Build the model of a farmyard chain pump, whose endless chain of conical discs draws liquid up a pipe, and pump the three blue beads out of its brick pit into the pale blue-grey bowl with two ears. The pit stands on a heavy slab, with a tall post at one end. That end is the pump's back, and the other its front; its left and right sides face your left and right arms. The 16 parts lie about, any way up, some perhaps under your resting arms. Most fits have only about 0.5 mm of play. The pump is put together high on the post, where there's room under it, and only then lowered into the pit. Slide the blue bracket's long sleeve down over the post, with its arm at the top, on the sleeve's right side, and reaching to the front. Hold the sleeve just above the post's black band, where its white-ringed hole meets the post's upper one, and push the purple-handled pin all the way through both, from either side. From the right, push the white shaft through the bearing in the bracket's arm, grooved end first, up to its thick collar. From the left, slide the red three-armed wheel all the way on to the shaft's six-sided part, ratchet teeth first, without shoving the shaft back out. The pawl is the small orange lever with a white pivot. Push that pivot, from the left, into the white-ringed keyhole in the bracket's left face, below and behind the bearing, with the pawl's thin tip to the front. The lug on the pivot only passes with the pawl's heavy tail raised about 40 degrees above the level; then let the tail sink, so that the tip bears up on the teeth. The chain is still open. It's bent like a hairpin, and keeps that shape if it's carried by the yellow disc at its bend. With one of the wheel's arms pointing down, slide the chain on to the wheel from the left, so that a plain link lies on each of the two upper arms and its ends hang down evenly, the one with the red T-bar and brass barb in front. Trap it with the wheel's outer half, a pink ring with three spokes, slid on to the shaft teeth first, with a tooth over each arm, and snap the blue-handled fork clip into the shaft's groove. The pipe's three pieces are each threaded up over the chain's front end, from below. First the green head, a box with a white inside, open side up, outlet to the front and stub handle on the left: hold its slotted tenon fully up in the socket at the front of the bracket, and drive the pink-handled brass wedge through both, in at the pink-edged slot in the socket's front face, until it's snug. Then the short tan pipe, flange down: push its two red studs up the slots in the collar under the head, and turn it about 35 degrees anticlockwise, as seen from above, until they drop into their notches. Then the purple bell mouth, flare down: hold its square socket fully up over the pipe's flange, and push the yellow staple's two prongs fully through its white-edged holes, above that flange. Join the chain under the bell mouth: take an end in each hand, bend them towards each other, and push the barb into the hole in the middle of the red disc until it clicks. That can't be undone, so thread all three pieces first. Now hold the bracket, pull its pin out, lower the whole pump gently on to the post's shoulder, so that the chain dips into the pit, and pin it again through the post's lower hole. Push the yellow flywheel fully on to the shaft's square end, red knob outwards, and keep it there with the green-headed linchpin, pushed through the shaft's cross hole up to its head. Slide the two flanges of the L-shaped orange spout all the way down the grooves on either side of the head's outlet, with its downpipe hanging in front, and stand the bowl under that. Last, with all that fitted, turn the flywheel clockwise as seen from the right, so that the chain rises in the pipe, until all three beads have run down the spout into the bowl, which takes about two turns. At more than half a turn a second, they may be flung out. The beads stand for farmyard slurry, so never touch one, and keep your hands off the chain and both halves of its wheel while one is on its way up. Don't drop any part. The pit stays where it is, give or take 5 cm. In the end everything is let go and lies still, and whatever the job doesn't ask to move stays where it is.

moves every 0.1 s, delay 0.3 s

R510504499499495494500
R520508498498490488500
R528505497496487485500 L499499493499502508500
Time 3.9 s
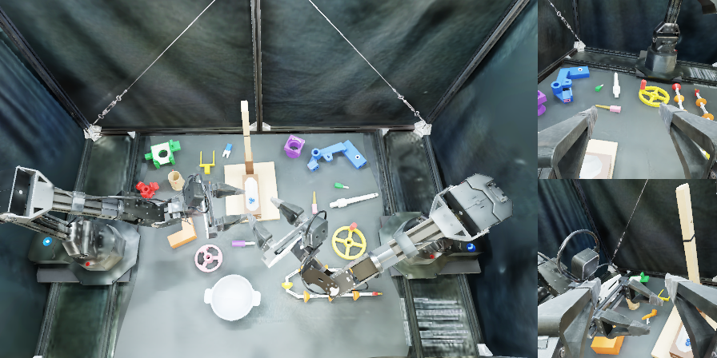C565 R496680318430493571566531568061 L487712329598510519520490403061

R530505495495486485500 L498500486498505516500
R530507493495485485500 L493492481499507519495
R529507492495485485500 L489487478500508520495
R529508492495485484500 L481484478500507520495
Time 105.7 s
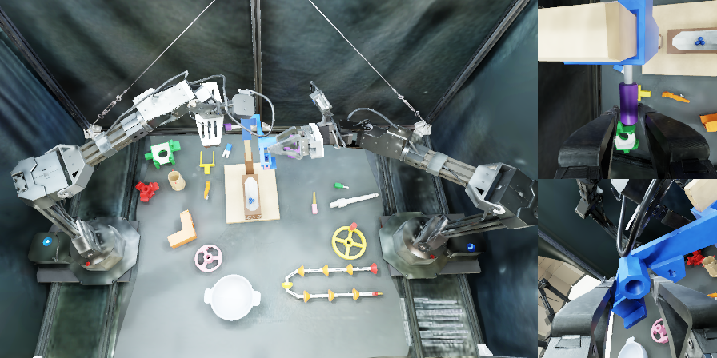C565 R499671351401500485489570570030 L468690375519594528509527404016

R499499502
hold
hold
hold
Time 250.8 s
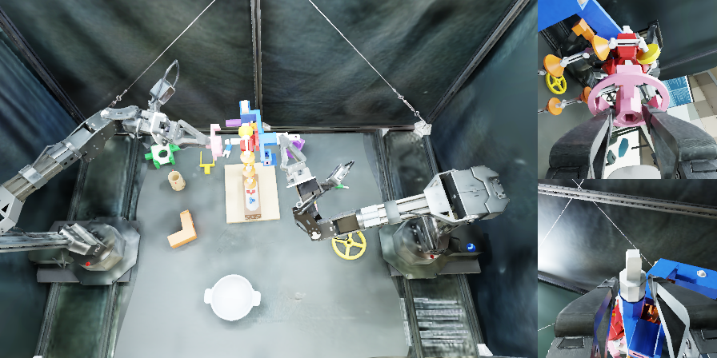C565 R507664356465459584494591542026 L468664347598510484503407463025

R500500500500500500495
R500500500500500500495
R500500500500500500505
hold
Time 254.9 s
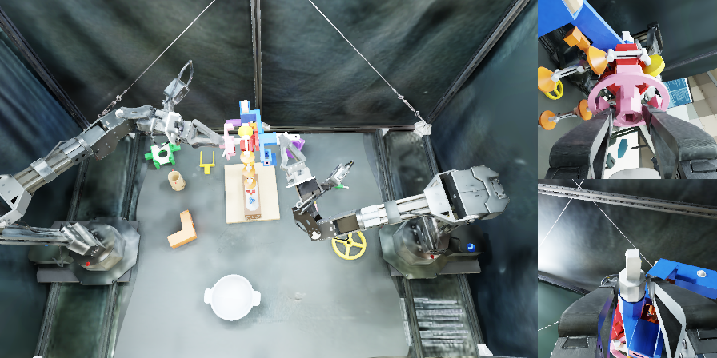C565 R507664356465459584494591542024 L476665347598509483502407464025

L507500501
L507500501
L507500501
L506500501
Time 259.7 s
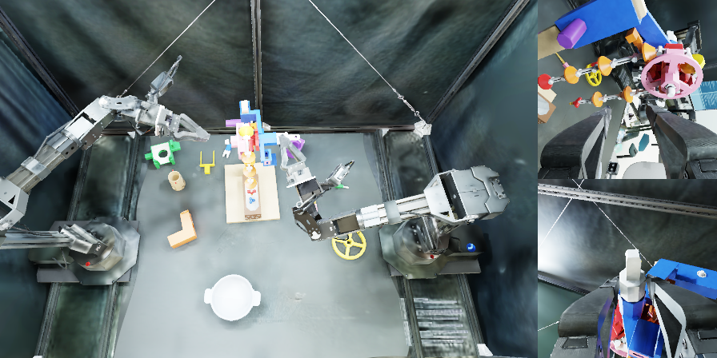C565 R507664356465459584494591542024 L464673356594532489525411461033

L493523522504496514500
L493527524504495516500
L495523520504496513500
L497525520504497514500
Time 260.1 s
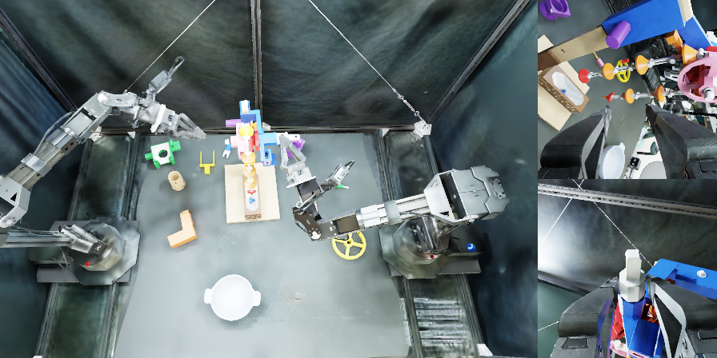C565 R507664356465459584494591542024 L459681361588548495542419459033

L498530522505496516500
L501525518504497513500
L503526518505498513500
L503530520505497515500
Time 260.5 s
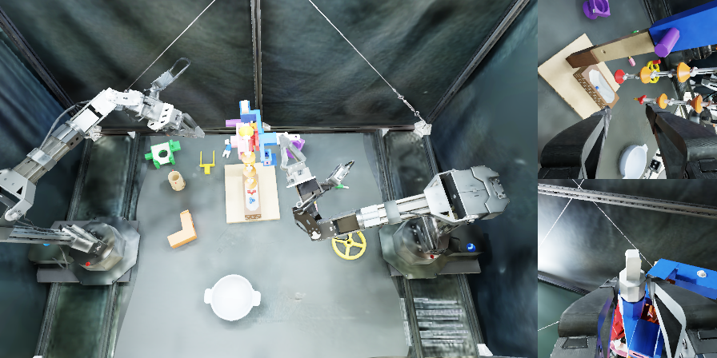C565 R507664356465459584494591542024 L456690368578563501558429460033

L504527518505498514500
L506528518505498514500
L507530520505497515500
L507529519505497513500
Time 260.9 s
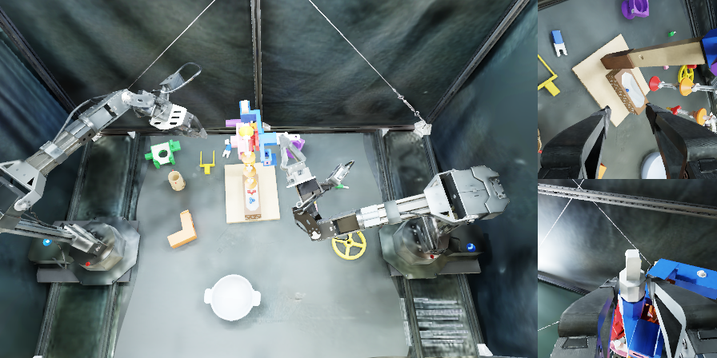C565 R507664356465459584494591542024 L455699373567574506570440461033

L509529518506498513500
L511531520506498514500
L512531519505498514500
L513531519505498514500
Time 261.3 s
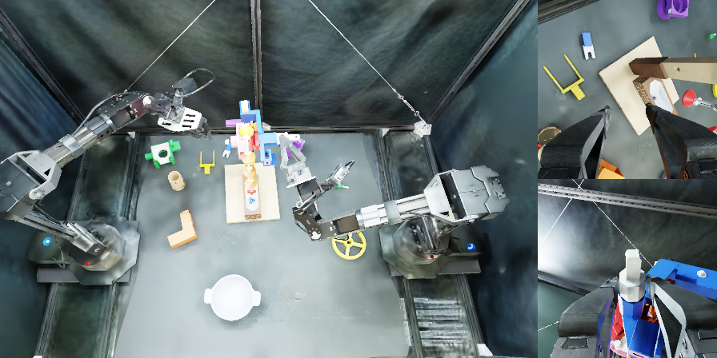C565 R507664356465459584494591542024 L456711380551585511582456463033

L514532520506498514500
L515532519506499514500
L517532519506499513500
L517531517506499512500
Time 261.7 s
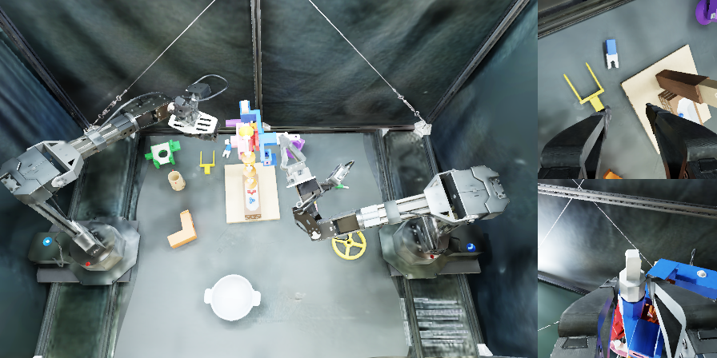C565 R507664356465459584494591542024 L458722385536592515589470466033

L516527516505499511500
L514521513505500509500
L512517510504500506500
L510513508503501503500
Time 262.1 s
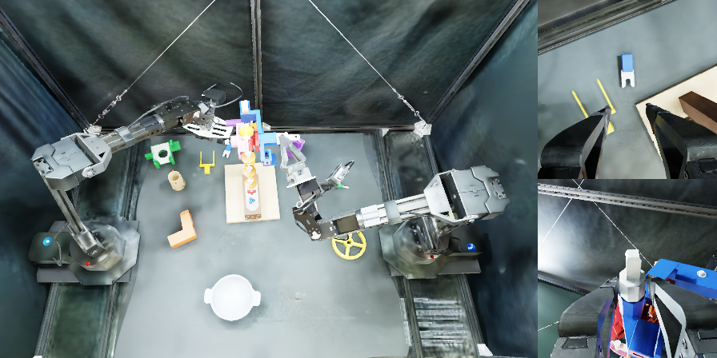C565 R507664356465459584494591542024 L462735391519596519594487469033

L509510507503501502500
L508507506
L507506505
L508504504
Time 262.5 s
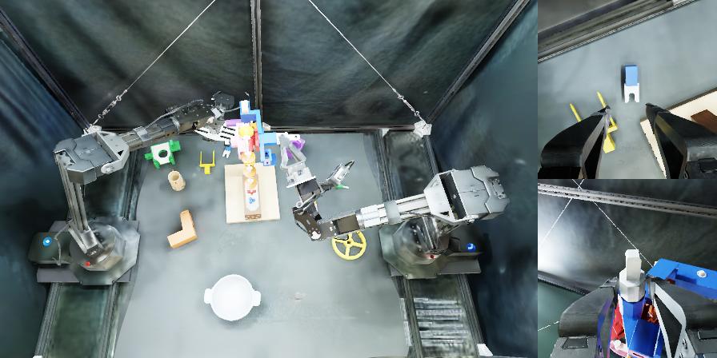C565 R507664356465459584494591542024 L465744394510597521595497470033

L508504504
L508504504502501500500
L508503504
L507500503
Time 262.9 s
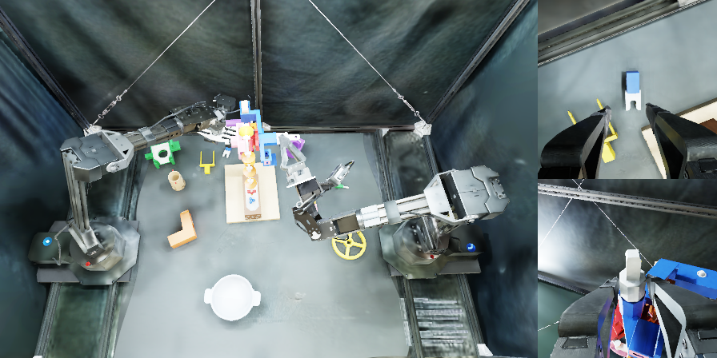C565 R507664356465459584494591542024 L465748395509597522596498470033

L506498502
L507496502
L506496503
L507496502503501499500
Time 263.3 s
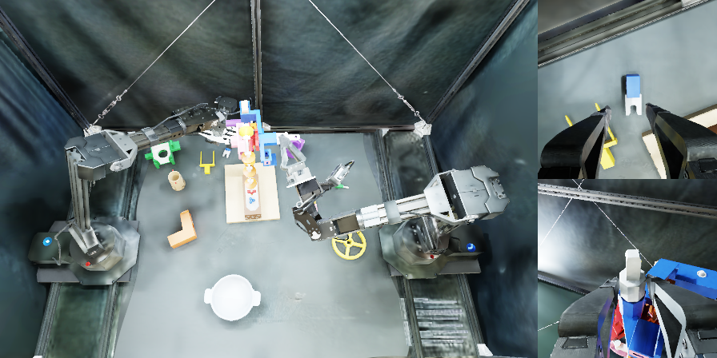C565 R507664356465459584494591542024 L465750396508597521596499471033

L505497501
L504497500
L502498501
L500498501
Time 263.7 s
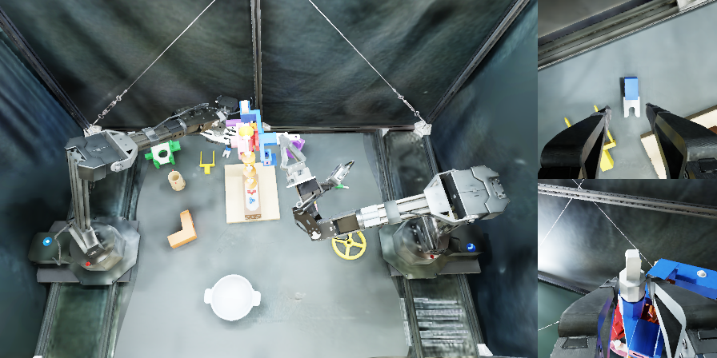C565 R507664356465459584494591542024 L466749396508597523595499470033

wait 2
L501507502
L502514504
L502518505500499501500
L501514505
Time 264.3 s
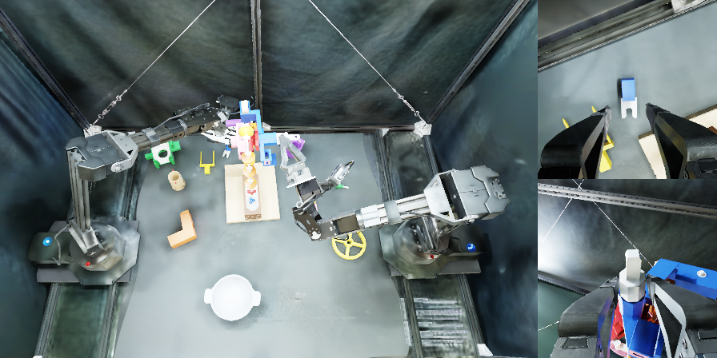C565 R507664356465459584494591542024 L467749396509597524595499470033

L500512504
L500511504
L499511504
L499510504
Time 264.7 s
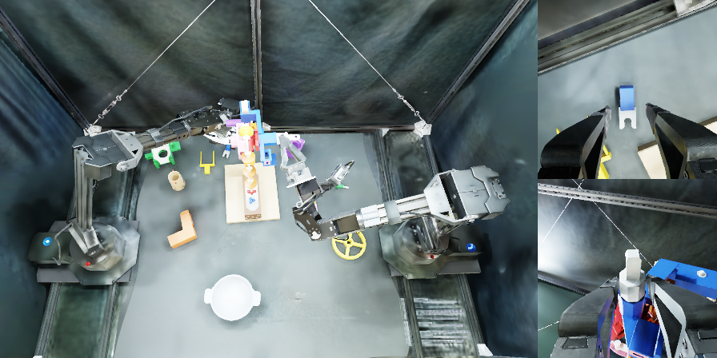C565 R507664356465459584494591542024 L468753398508597524595499470033

L499509503
L499509503
L498509503
L498507502
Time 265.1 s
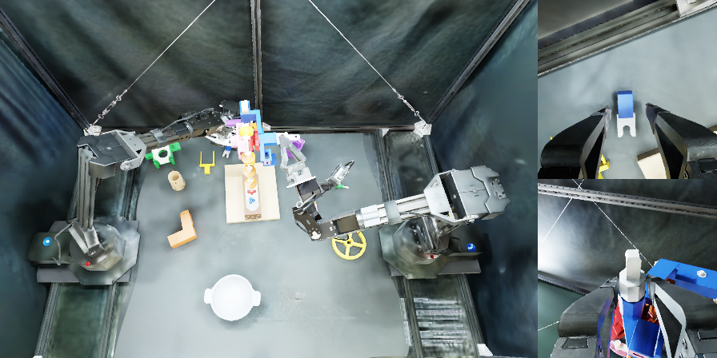C565 R507664356465459584494591542024 L469757398508597524595499470033

L498504503
L497503502
L497502502
L497502502
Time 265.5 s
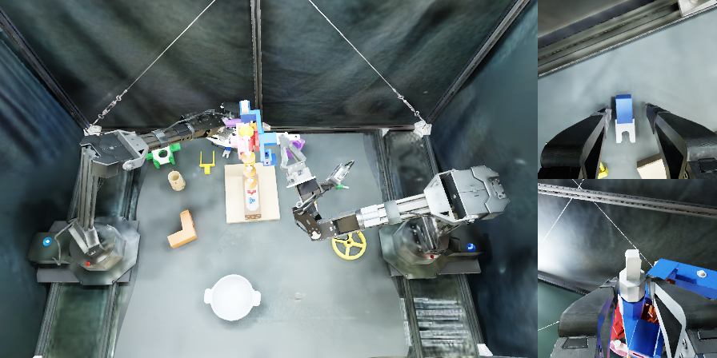C565 R507664356465459584494591542024 L469758399508597524595499470033

L497502502
L497502502
L498501501
hold
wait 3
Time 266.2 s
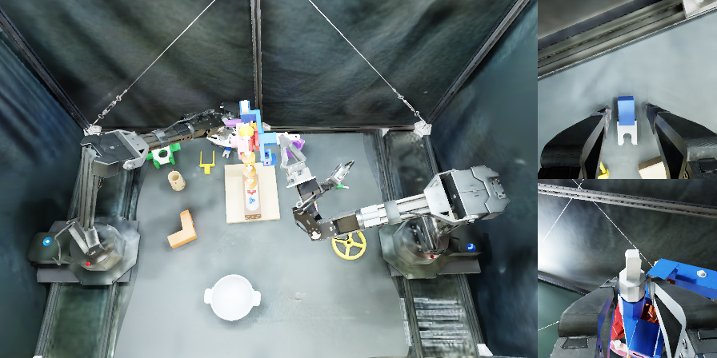C565 R507664356465459584494591542024 L469759399508597524595499470033

hold
L499501500500500500473
L499500501500500500473
L499500500500500500485
L500500500500500500492
L500500500500500500492
L499501500500500500492
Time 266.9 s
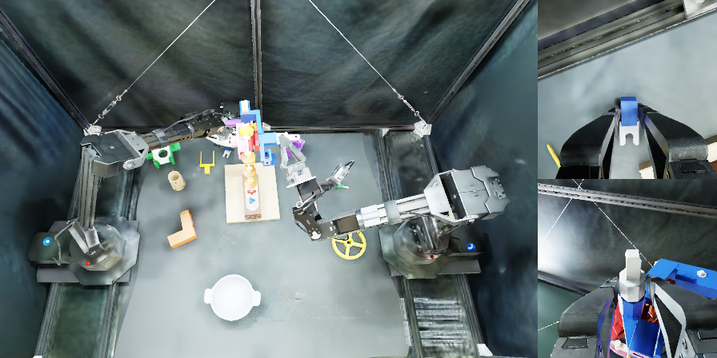C565 R507664356465459584494591542024 L469759399508597524595499470015

L500497500
L500493500
L500482500
L500471500
L502460502
L504453502
L504465502
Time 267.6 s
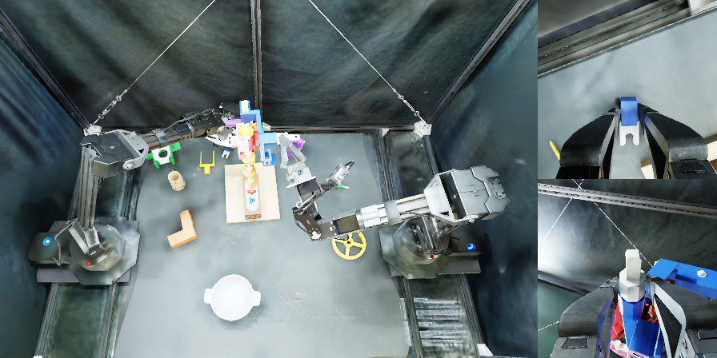C565 R507664356465459584494591542024 L468759399507597523596500471015

L504477501
L503486501
L503487501
L504487502
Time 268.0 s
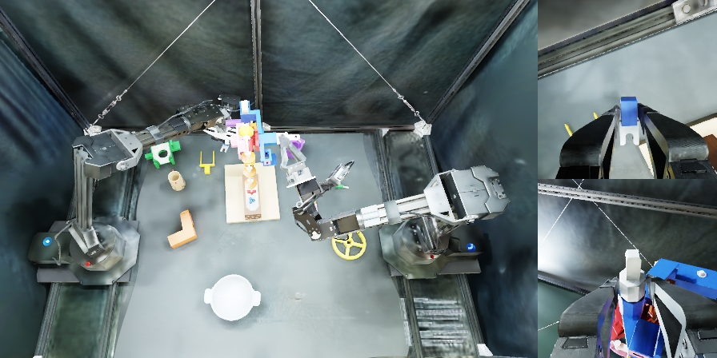C565 R507664356465459584494591542024 L468749399506597523596501471015

L504488501
L503490501
L502494500
L501497500
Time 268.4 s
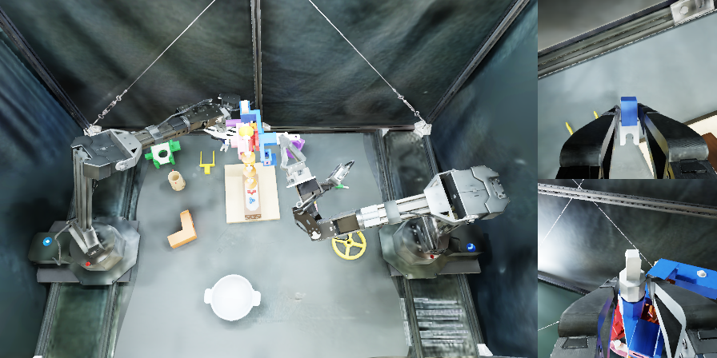C565 R507664356465459584494591542024 L468748399507597523596500471015

hold
hold
hold
L494479493502502493490
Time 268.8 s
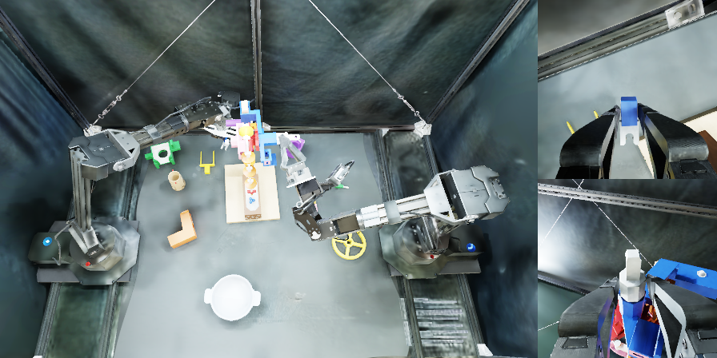C565 R507664356465459584494591542024 L468746399508597524596500471015

L488458487505504485490
L484444483507505480490
L482445482506504480490
L485450480505504480490
L487452479505505480490
L490454479505505480490
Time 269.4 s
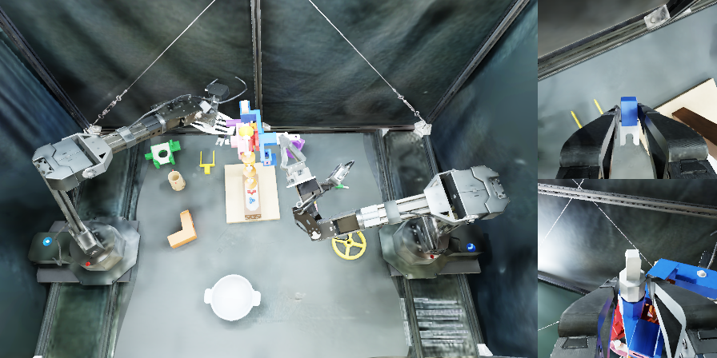C565 R507664356465459584494591542024 L465729395527592530592485464015

L492455480505505480490
L495458481505504480490
L497459481504504479490
L500461481504505479490
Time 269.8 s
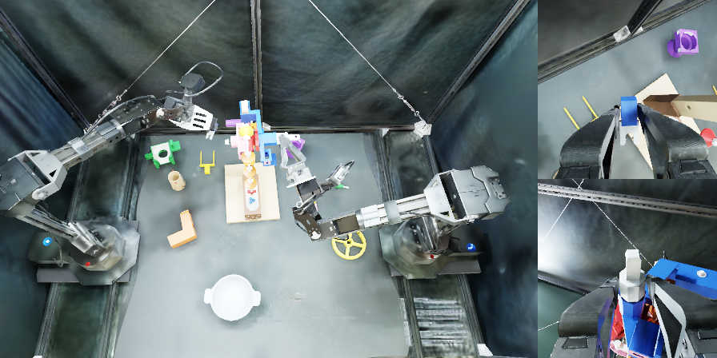C565 R507664356465459584494591542024 L461709388551578535583467455015

L502462482504505480490
L505464482503504480490
L507465482503505480490
L509467484503505480490
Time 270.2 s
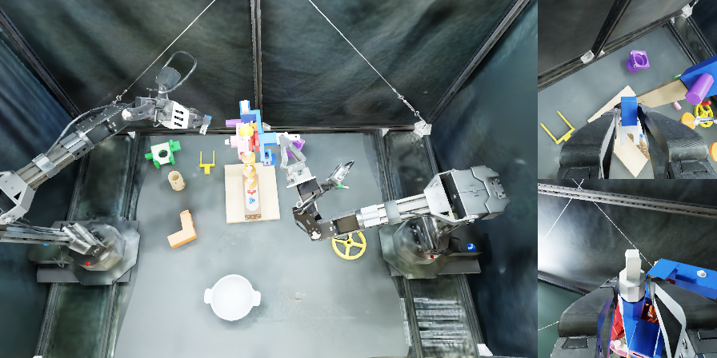C565 R507664356465459584494591542024 L460691381572558538568452444015

L511468485502505480490
L514471486502504480490
L517472485501505480490
L520473483501506480490
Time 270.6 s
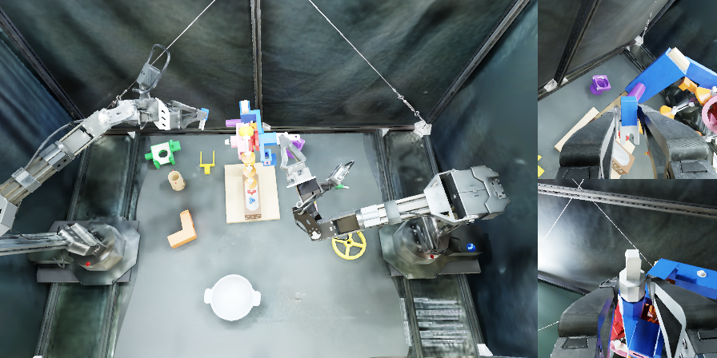C565 R507664356465459584494591542024 L461676374585537536552444435015

L524474481501507480490
L526476482501507480490
L528478483500507480490
L526491485499506485490
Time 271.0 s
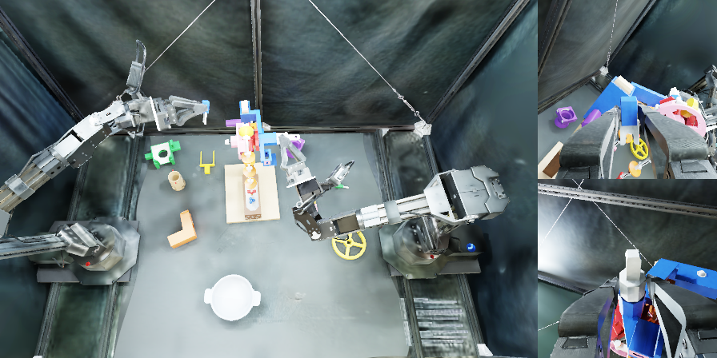C565 R507664356465459584494591542024 L466659367594507532530440426015

L523504488497504490490
L520512492496503494490
L517516496495503497490
L514519498496503500490
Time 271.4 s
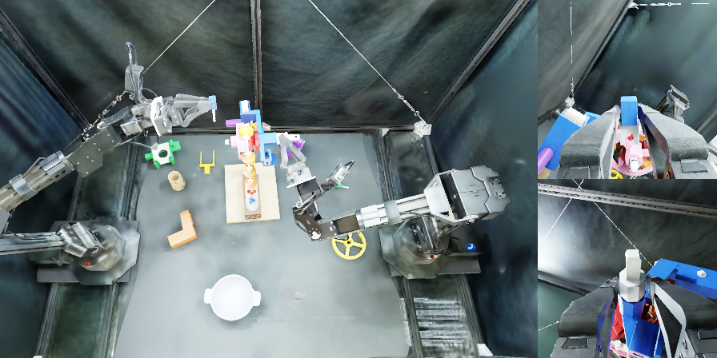C565 R507664356465459584494591542024 L472648360595482526511442419015

L513523498496502502490
L513525498497501503490
L512526497496502503490
L512525498496502503490
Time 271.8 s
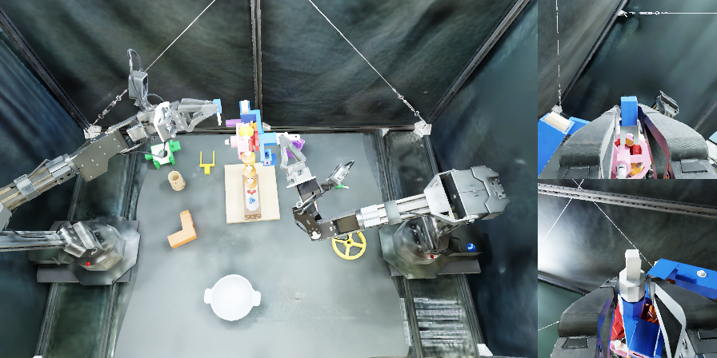C565 R507664356465459584494591542024 L474647358594476524506442419015

L511524498497501503490
L511521500497501503490
L510519501497502503490
L509518502497501503490
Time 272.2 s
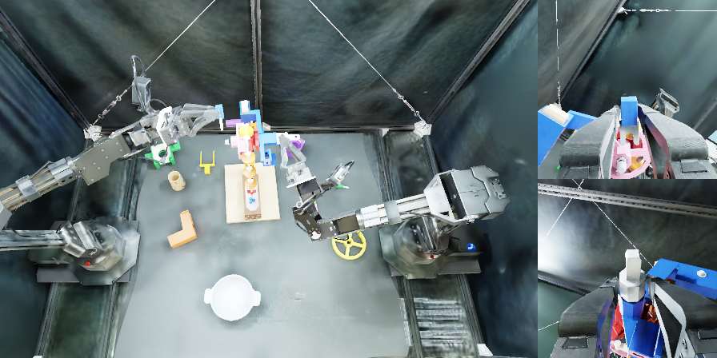C565 R507664356465459584494591542024 L475650356594476524506441419015

L509518503497501503490
L509517503497501503490
L508514501498501502490
L504508500
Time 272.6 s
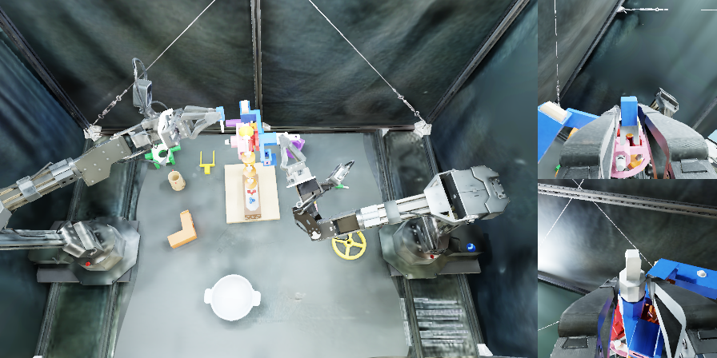C565 R507664356465459584494591542024 L476651356594476524505441419015

L502504499
hold
hold
hold
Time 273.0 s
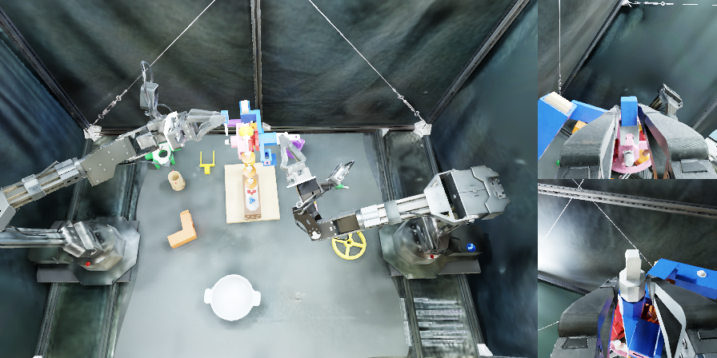C565 R507664356465459584494591542024 L478654356595478524506439421015

L501503499
L501505497
L501506496500501501490
L501506495
L501505496
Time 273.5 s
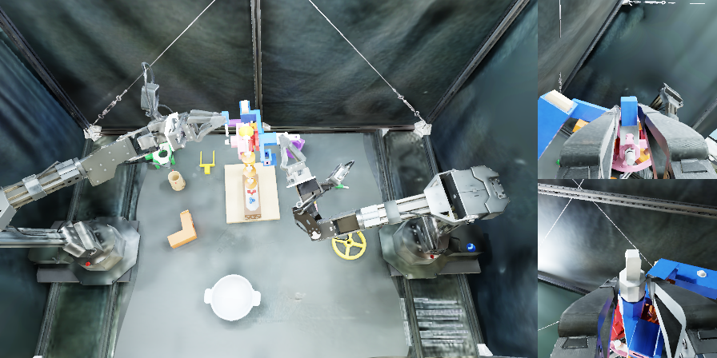C565 R507664356465459584494591542024 L478655356595479524506439421015

L501506496
L500504496
L500503497
L501502498
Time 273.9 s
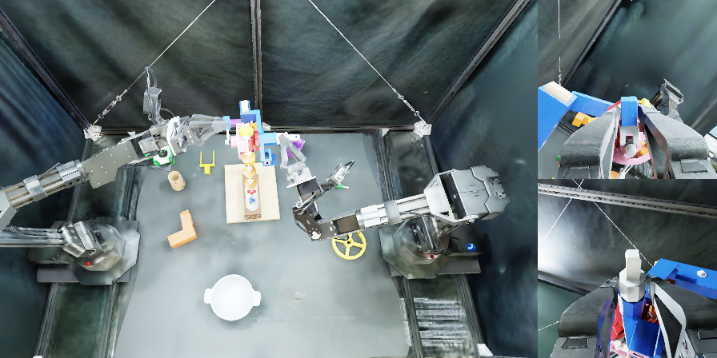C565 R507664356465459584494591542024 L478658354595480523506439421015

L502502498
L502503499
L503502498
L503503497
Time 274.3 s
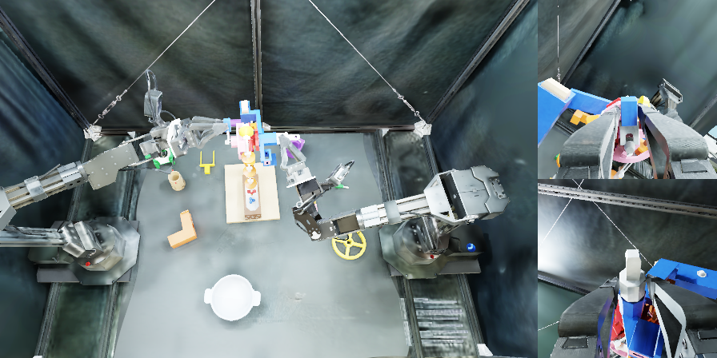C565 R507664356465459584494591542024 L479658354595479523506439421015

L503505497
L502506496
L501506496
L501507496
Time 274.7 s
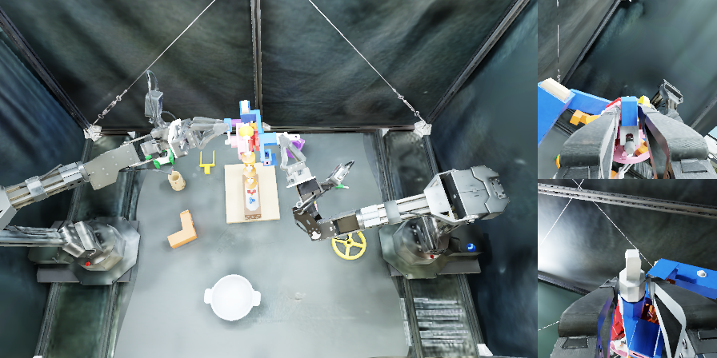C565 R507664356465459584494591542024 L479658354595479523506439421015

L500506495
L500505495
L500504496
L500502499
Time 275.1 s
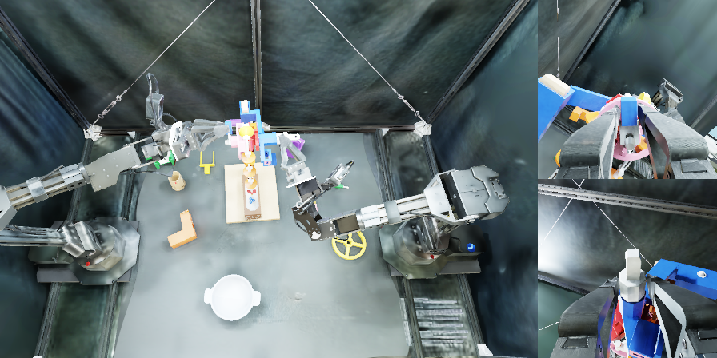C565 R507664356466459584494591542024 L479659353595478523506439421015

L499502499
L499502499
L500502498
L500502498
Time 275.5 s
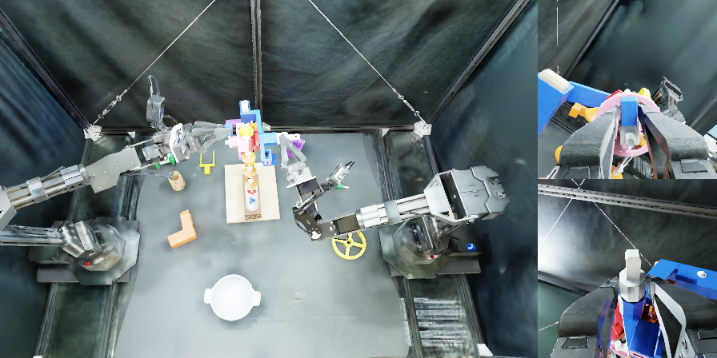C565 R507664356466459584494591542024 L479660352595479523506439421015

L500502499
L501502498
L501501498
L500502499
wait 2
R500500500500500500514 L500501500500500500514
R500500500500500500510 L501500500500500500510
R500500500500500500505 L501500500500500500506
L500496502
R503502493 L492499501
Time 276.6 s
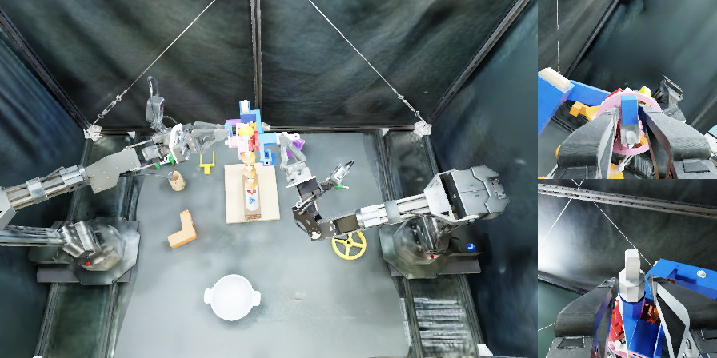C565 R507664356465459584494591542031 L479661352595479523506439421021

R505505486 L485500499
R503505486 L485498499
R503506485 L485497500
R504507486 L485498501
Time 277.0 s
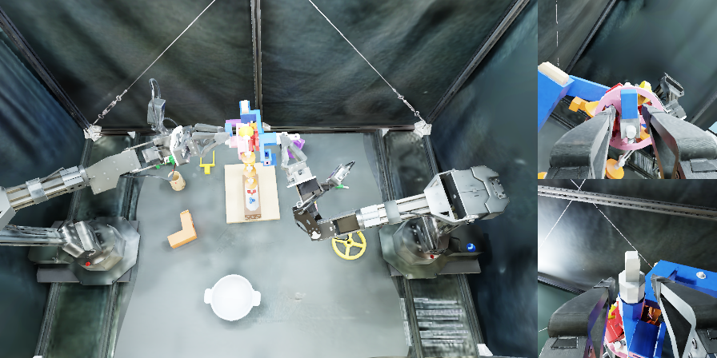C565 R508664356466459585494591542034 L479662351596480522506439421025

R504507486 L485497500
R503506488 L486498501
R502505489 L488498500
R502506489 L489498501
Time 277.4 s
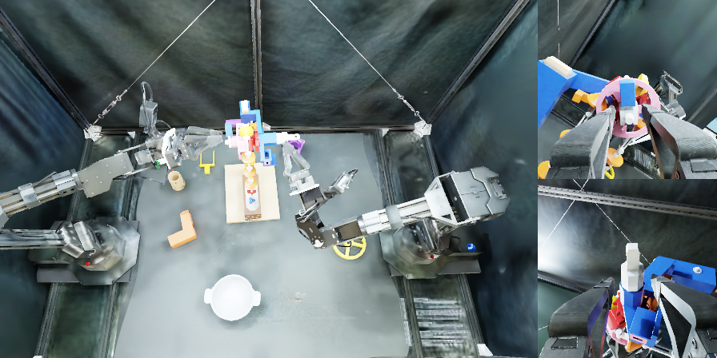C565 R509666351466458585494591542034 L475663349596480522506440421025

R502506489 L489498501
R501506489 L489497501
R501506493 L492497501
R500505495 L495497502
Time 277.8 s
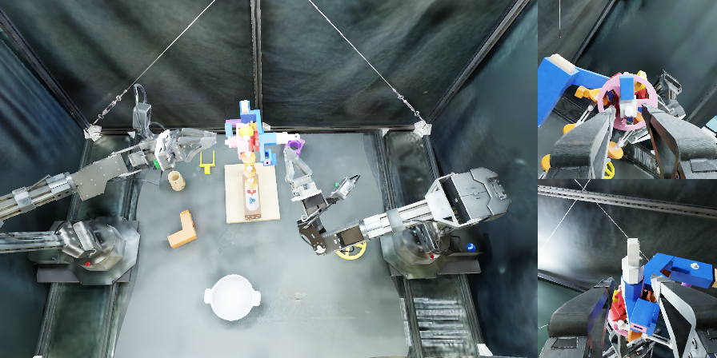C565 R510667349467458585494591542034 L472664349596480522506440420025

R499505497 L496497502
R499504497 L497497503
R499504497 L497496503
R499504497 L497496503
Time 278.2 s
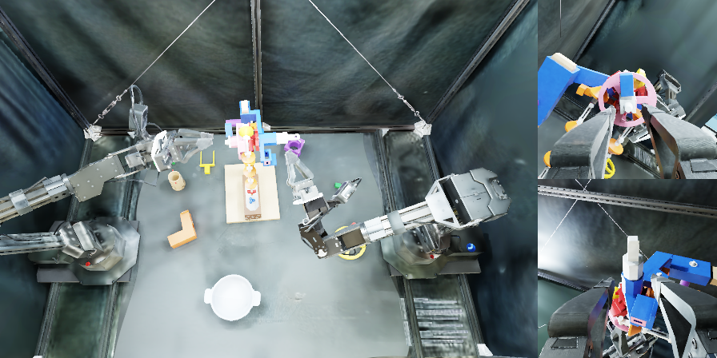C565 R511667347467458585493591542034 L470664348596480522506440420025

R499503497 L497497502
R499502498 L498498502
hold
hold
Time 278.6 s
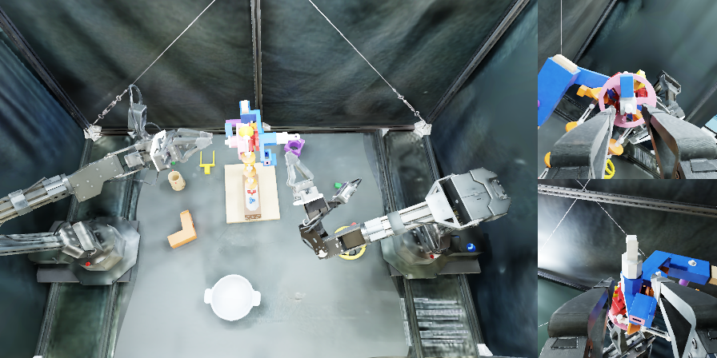C565 R511668347466458584493591542034 L469664349595480522506440420025

R499502500
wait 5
L492511506501502507500
L484521513502503513500
L481521517504502513500
R506500495494496500500 L480523516505502515500
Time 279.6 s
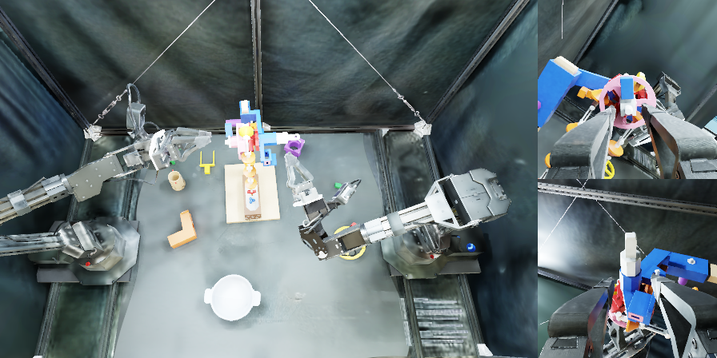C565 R511668346466459584494591542034 L469664349596480522506439421025

R512501490489493501500 L479526514505504516500
R513497489488492502500 L482521514505503514500
R515497488487492503500 L481521517504503514500
R517498488486491503500 L480525518504503516500
